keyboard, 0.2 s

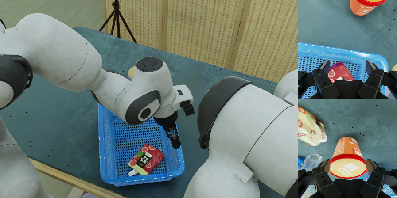R 358 905 555, -43 87 26, -52 0 -86, 70. L 75 911 607, 22 97 -2, 27 -8 -96, 70. Camera 1062, 0 77 64, 100 0 0

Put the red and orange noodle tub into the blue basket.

R> x1 L> d22 r1 w6 i1 e7 l3
